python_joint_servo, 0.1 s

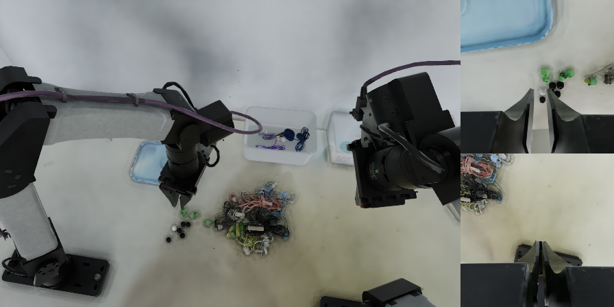R joints 27 57 65 -74 5 11, 162 -235 201, 39 11 -91, 26 -97 0, 4. L joints -47 104 67 -56 0 -34, 176 96 40, -3 3 -100, -21 -98 -3, 15. Camera -107 -58 715, 53 8 -85, 16 -99 0
right.servo_j([0.475, 0.998, 1.129, -1.287, 0.085, 0.192])
right.gripper.move(0.004)
left.servo_j([-0.813, 1.815, 1.173, -0.973, -0.004, -0.601])
left.gripper.move(0.015)

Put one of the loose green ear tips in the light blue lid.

right.gripper.move(0.000)
left.servo_j([-0.814, 1.826, 1.161, -0.914, -0.005, -0.602])
left.gripper.move(0.014)
